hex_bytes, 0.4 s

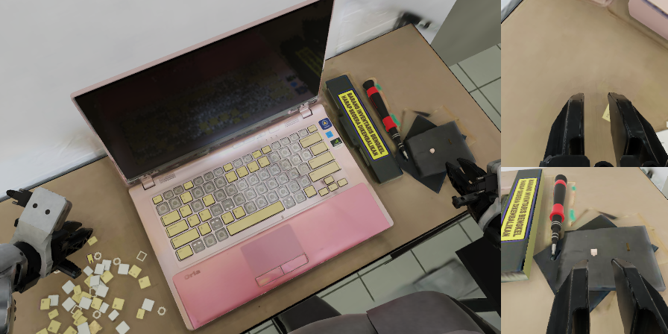R 318 618 257, -27 40 88, 96 1 29, 16. L -256 644 164, 30 78 54, 89 -2 -46, 16. Camera 671, 0 92 38, 100 0 0

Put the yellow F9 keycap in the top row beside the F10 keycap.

800800800800800800CDA7A28887BF55D804B64CC8
